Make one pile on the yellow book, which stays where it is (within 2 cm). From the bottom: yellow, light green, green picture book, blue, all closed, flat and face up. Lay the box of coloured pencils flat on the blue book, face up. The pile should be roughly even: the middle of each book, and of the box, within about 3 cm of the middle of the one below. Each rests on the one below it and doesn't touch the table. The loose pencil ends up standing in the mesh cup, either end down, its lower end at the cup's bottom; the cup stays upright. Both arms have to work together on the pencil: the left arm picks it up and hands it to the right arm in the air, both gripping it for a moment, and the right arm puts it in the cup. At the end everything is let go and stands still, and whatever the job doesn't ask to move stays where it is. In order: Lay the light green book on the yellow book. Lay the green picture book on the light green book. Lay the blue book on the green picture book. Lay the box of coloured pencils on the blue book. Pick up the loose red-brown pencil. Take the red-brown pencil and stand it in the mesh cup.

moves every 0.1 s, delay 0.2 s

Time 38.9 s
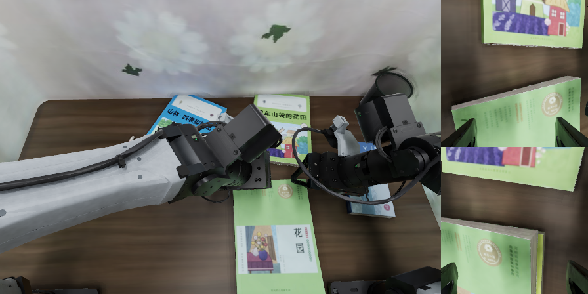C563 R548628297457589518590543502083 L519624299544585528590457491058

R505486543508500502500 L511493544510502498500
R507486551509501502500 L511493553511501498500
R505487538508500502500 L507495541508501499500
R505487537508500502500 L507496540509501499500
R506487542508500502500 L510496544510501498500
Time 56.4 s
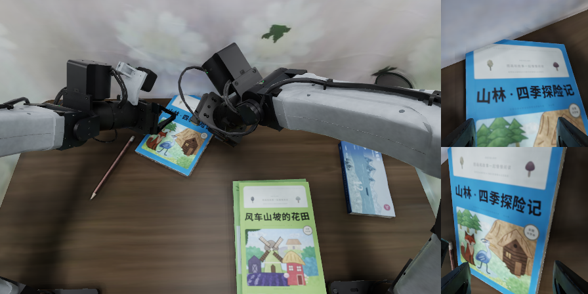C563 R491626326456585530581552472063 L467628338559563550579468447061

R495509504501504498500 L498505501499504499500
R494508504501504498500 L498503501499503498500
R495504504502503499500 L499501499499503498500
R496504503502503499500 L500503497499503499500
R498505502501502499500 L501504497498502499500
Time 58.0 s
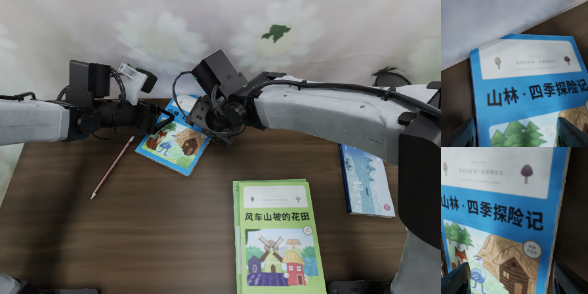C563 R489632328460587530582548468063 L466633339562563546575467443061

hold
hold
hold
hold
R500503499500500500505 L499502499499500500513
R501506498499500500505 L499504498499499500513
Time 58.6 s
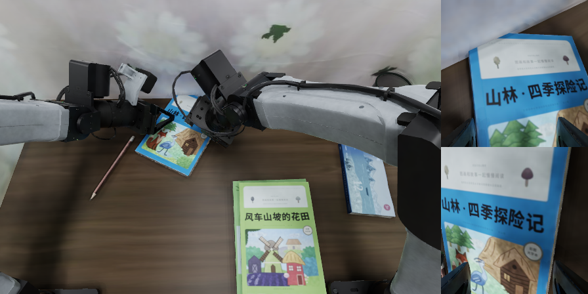C563 R489632328461587531582548468063 L466633339563563546575466443061

R502509496498500499500 L499506498498499500507
R504512495497500498500 L499508497
R504513495497500498500 L499510497
R504513495497500497500 L498513496497499501500
R504512495497500498500 L498515496496499501500
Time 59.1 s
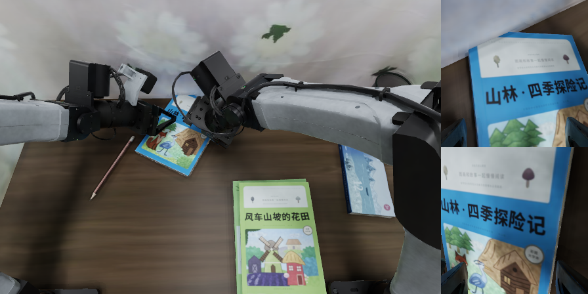C563 R489633328461587530582548468068 L466633339563563545575466443074

R504512495498501498500 L498517495496499501500
R504512495498500498500 L498519495495499501500
R505512495497500497500 L498519495495499501500
R506515494496500497500 L498519495495499501500
R506515494497500497500 L498519495495499501500
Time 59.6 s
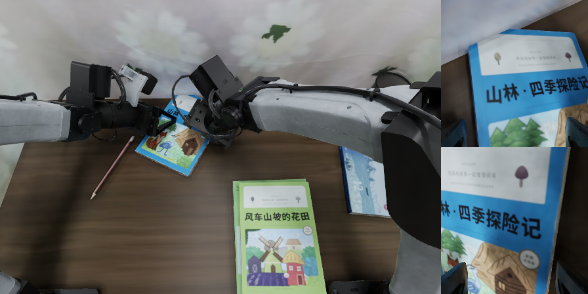C563 R489636328462588530582547467068 L466635339562564544575466444074

R506512494497500497500 L498518495495499501500
R506513494497500497500 L498518495495499501500
R506515494497500497500 L498518495495499501500
R500500500500500500500 L500500500500500500500
L500500500
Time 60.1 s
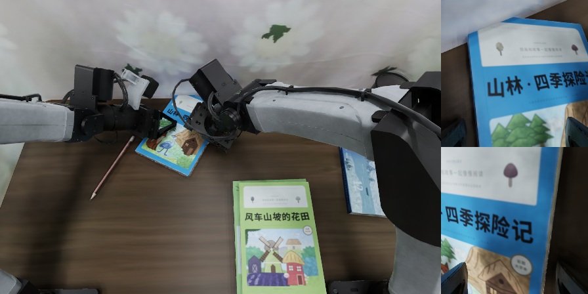C563 R489638328463588529582546467068 L465638338562566543576465445074

hold
hold
R500508500499500499486 L501509497498500500487
R499515499498500499486 L503517495496501500487
R496513500498499499493 L507516492495502499494
R494509500498499500500 L511514489495503498500
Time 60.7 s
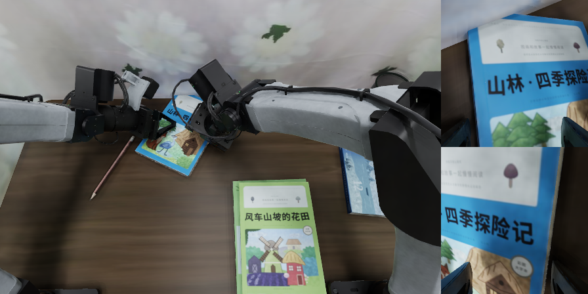C563 R489639328463588529582546467055 L465639338562566542575464445062

R491506499499498501500 L516511485495505497500
R488504497499498502500 L521510481494506495500
R485498497500497504500 L526507478494508493500
R481492498501496506500 L530503475494510492500
R485486493501495507500 L534494474493510491500
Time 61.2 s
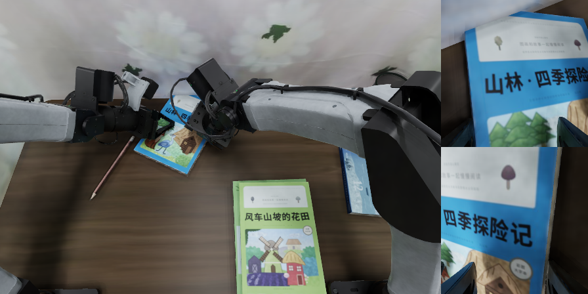C563 R488639329463588530582546467054 L465639339561566543576465446062

R487479489502494508500 L538485474494510490500
R491475485503492509500 L543479472491509491500
R495471480503491510500 L548473471490508491500
R498471477503489509500 L552472470488507491500
R498471477503489510500 L553472471488506491500
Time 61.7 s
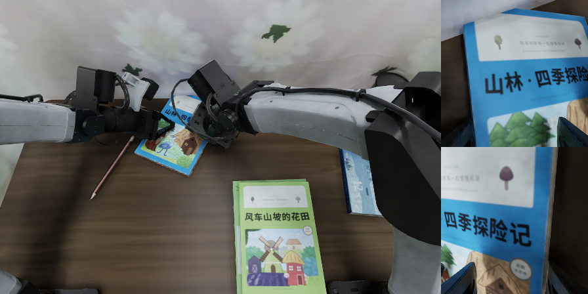C563 R490639327463588530583546468054 L466639335559570540578463450062

R498471478503489511500 L553471472488505491500
R498470479503489511500 L553471472487505490500
R499470479503489512500 L554472472487505490500
R498470480503489512500 L553472472486505490500
R497468481503490512500 L552470473488505489500
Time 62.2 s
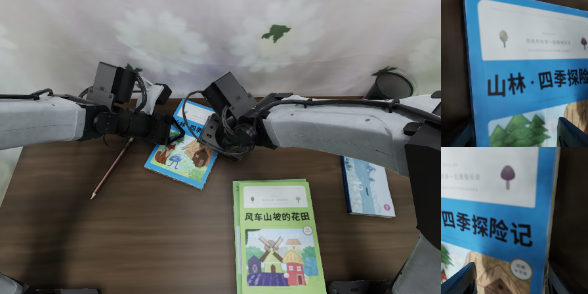C563 R497639319462588527585545472054 L473638328554579529582458461062

R495467484504490512500 L550469474489505489500
R491461488504491513500 L546465478492506488500
R487456492504492513500 L542460481495508488500
R482447498505493514500 L539456484498508487500
R479441502506493514500 L539455485500509487500
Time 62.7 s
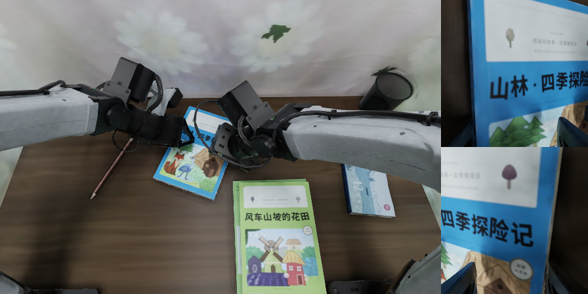C563 R501637314461588526586545476054 L478636322551584520585455471062

R478441503505493514500 L537454486500509487500
R477440504506493514500 L536454487500509487500
R477440503506494515500 L536453487500509487500
R478439503506494515500 L536454486501509486500
R479440501506493514500 L535455485500508487500
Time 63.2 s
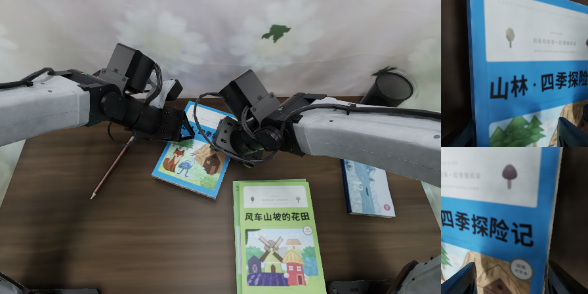C563 R502630314461589525586545476054 L478628322551584518585455471062

R479441500505493514500 L535456484499507487500
R479447500505493514500 L535462484499507487500
R479454500506493514500 L535468485499507487500
R479458500505493514500 L535473484499508488500
R479459500505493514500 L535474484499508488500
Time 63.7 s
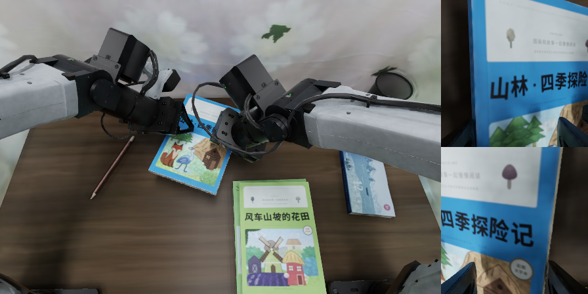C563 R502624314461588525586545476054 L478622322551584520585455472062

R479459500505493514500 L535474484499509488500
R479459500505493514500 L535474484499509488500
R479459500505493514500 L535474484499509488500
R479459500505493514500 L535474485500509487500
R479459500505493514500 L535475485500509487500
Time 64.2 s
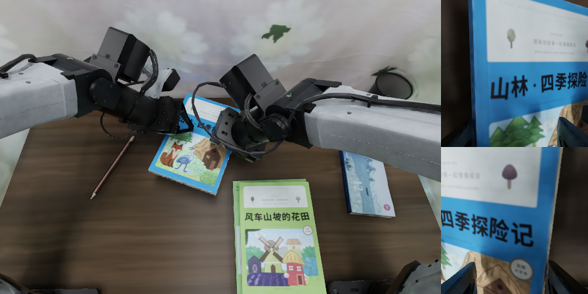C563 R502624314461588525586545476054 L478622322551584519585455472062

R486464492504492512500 L536479475497507489500
R494468483502490511500 L537483466495504490500
R500470475502488511500 L542483459495502490500
R504474470502487512500 L545487454495501490500
R505477468501487512500 L546489453495501490500
R505477468501486512500 L544489454495500490500
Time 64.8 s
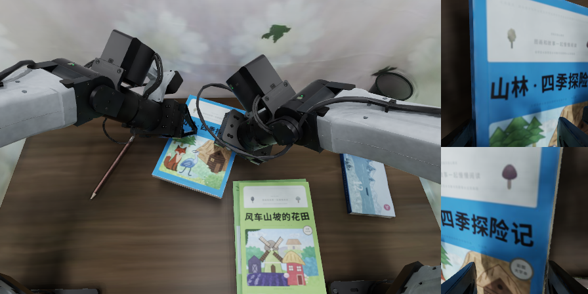C563 R505622310460588525587545479054 L481620318550584522586455475062

R504478468501486512500 L543489455495499490500
R504478468501486512500 L543488456495499490500
R504480467501486512500 L543488456495499490500
R504481466501485513500 L542488457496498490500
R503481466501485513500 L542487458496498490500
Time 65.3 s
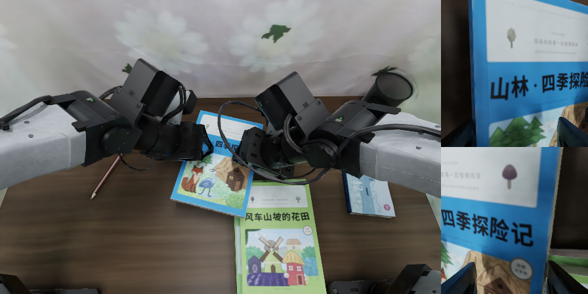C563 R514621301459588522588545485054 L490621307549584525587455480062

R503482465500485513500 L541486458496497490500
R503483465500485513500 L541486459497497490500
R503484465499485513500 L541485460497497490500
R503485465499485513500 L541486461497496490500
R503486465499485513500 L540486463498496490500
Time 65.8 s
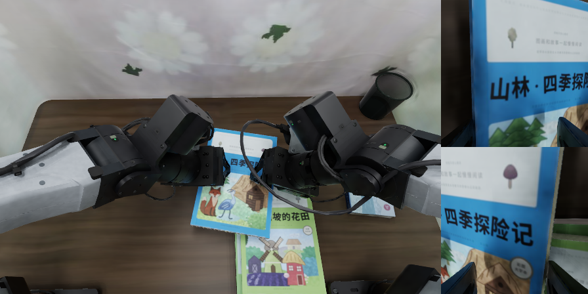C563 R524621290457588519589545493054 L500622294546584528589455488062

R503486464499485513500 L542488464498495490500
R502487464499485514500 L543490465497495491500
R502489463499485514500 L544490466497494491500
R503490463498485514500 L547489468498494491500
R504492463498485513500 L548485470499494490500
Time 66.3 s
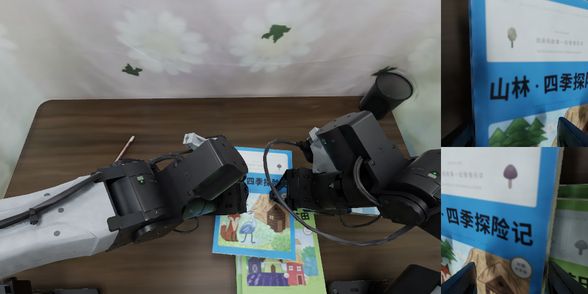C563 R533620281454587516589546501054 L508623282544584531590456494062

R504495464497486512500 L547481473500493489500
R501499466497487512500 L544483475500494489500
R500502468496488512500 L542485477501495489500
R495500473496490512500 L537483484501496489500
R492501478495491512500 L532486489501498490500
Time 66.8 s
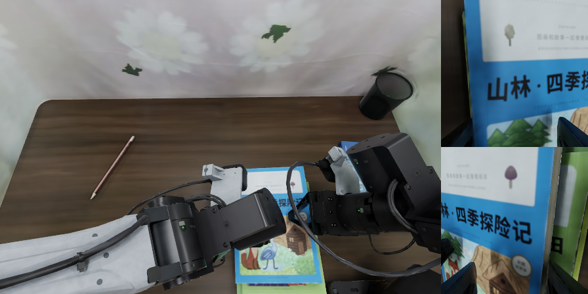C563 R540622272453587513588547507054 L516627271540586532590457500062

R490502481495493512500 L529488492501499490500
R490502482495493511500 L529487494502500490500
R488501483495494511500 L525488495502500491500
R487500485496494511500 L523489496502500491500
R487500486495494511500 L521491496502500491500
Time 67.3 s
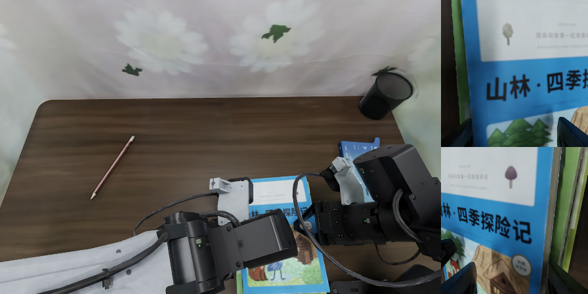C563 R542624270453587511588547508054 L517630268540586531591458501062

R487500486495494511500 L520494495501500492500
R486500486495494512500 L518497494501500493500
R486500486495494512500 L518498494501500493500
R485500486495494512500 L518500495500500493500
R485500486495494512500 L518501494500500493500
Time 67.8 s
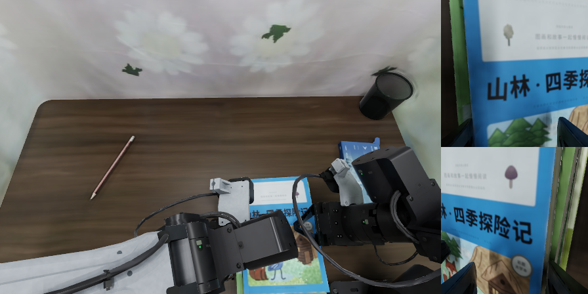C563 R543626270453588511588546508054 L518629269540585533590457501062

R485499486495494512500 L517501494500500494500
R485498485495494512500 L517501494500500494500
R485498485495494512500 L517501494500501494500
R485498485495494512500 L517501494499501494500
R485498485495494512500 L517501494499501494500
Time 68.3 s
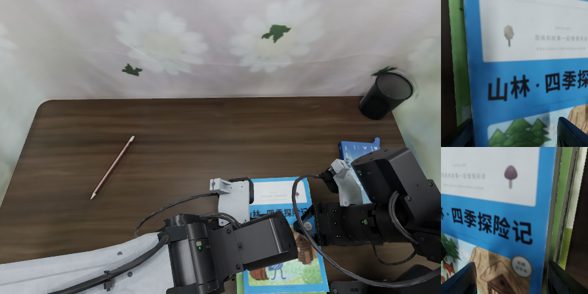C563 R543626270453588511588546508054 L518629269540585533590457501062

R485498485495494512500 L517501494499501494500
R485498485495494512500 L517501494499500494500
R485498485495494512500 L517501494499500494500
R486496488496495511513 L515499495500500494513
R488494490497495510513 L513496496500500495513
R493493493498497506506 L507495498501499497506
R498492497500498503500 L502494500502498499500
R502490498500499501500 L499491501
R505490498500499499500 L496487502502498500500
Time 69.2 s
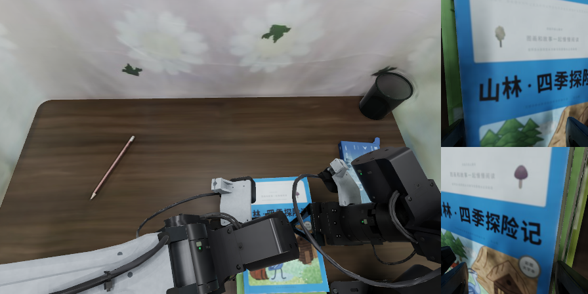C563 R542625270451587511587548509067 L519629269543584534589455501075

R506492497500499499500 L495486502
R507494498499500500500 L498485502502498499500
R516492502499500499500 L487484507504500501500
R524490505500498498500 L475483513505501503500
R519490505501496499500 L475483515506502503500
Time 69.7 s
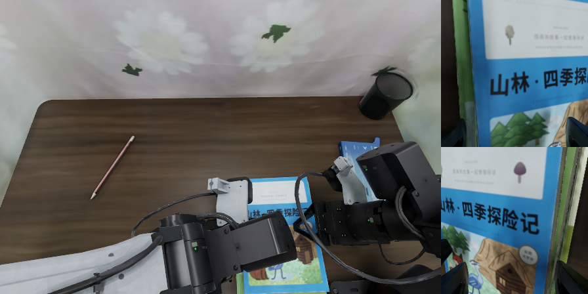C563 R545623269454588509589546506067 L516628268540586533591458501075

R521494508502493500500 L467493516506503505500
R525497509502492499500 L462503516506505508500
R530499511503491499500 L455506518507506509500
R519498506504490500500 L467503512506505507500
R520498508505490500500 L468502512506506507500
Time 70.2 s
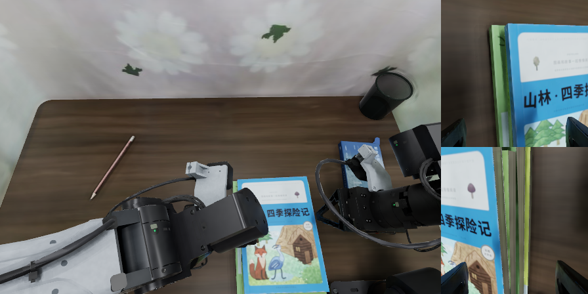C563 R557622275460591508592540503067 L504623276537585537592461496075

R525499509503491499500 L465504513506506507500
R531500511503492498500 L457505517507506509500
R523500507503492499500 L468504512506505507500
R524500507503491498500 L469504512506506507500
R527501508502492498500 L464505513506507508500
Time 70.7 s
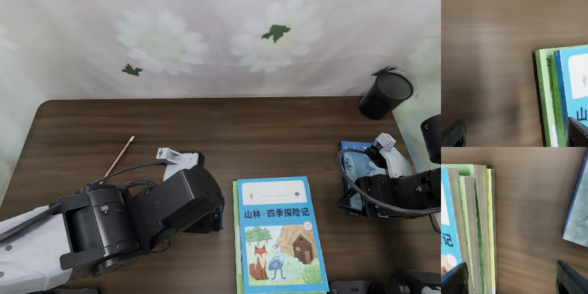C563 R568622280462592508593537509067 L491623282534585541594468489075

R533501511502492497500 L458505517507507508500
R524500506502493497500 L470503512506506507500
R524500506502493497500 L470504511506507507500
R528501507502494497500 L467505513506507508500
R534502510502494497500 L459505516506507508500
